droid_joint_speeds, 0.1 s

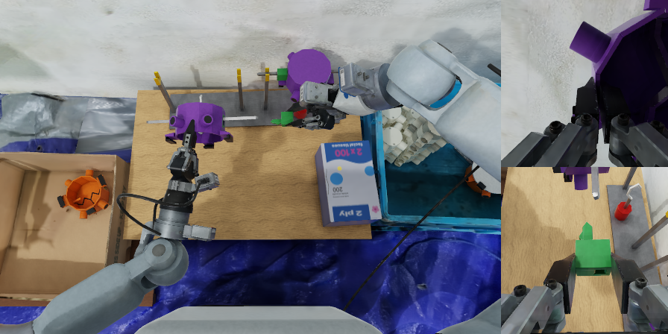R joints 23 31 -58 104 43 -29 -53, 466 -75 467, 11 62 -78, 99 -2 12, 29. L joints 72 -38 15 -125 44 42 -30, 447 136 484, 97 -17 15, 12 -17 -98, 4. Camera 143 1 1184, 28 1 -96, 0 -100 -2

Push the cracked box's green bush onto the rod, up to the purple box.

[0.00, 0.04, -0.01, 0.02, 0.01, -0.05, 0.07, 1.00, 0.00, 0.00, 0.00, 0.00, 0.00, 0.00, 0.00, 1.00]
